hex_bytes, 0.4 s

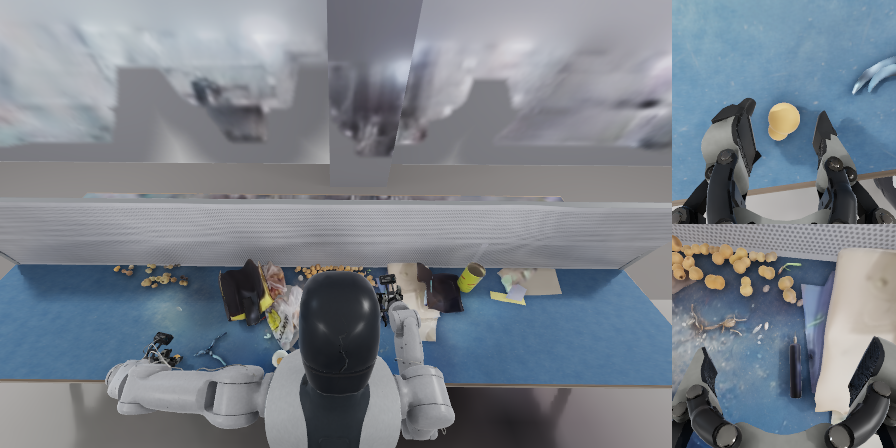R 229 1089 559, -14 57 81, 99 2 15, 121. L -726 1260 314, 9 87 49, 98 1 -19, 48. Camera 1295, 0 75 67, 100 0 0

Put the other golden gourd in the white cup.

8008008008008008000007D380185F8008008009A4
